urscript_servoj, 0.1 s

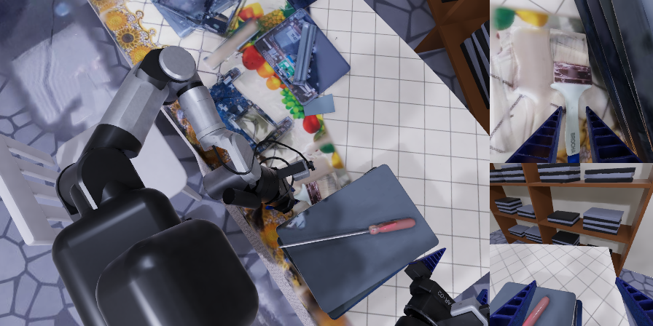R joints -25 -28 -25 -135 -39 81 -86, 497 -289 307, 95 17 -26, 18 -98 -1, 103. L joints -64 54 -77 -132 27 66 -6, 352 17 46, 52 -37 -77, -24 -93 29, 34. Camera 170 -7 1012, 11 18 -98, 85 -53 0
servoj([-0.4348, -0.4888, -0.4398, -2.3647, -0.6846, 1.4206, -1.5062]) # right
rq_move(0) # right
servoj([-1.1239, 0.9361, -1.3428, -2.2965, 0.4751, 1.1555, -0.0965]) # left
rq_move(172) # left

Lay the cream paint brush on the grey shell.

servoj([-1.0908, 0.9152, -1.3610, -2.3061, 0.3810, 1.1805, -0.1262]) # left
rq_move(170) # left
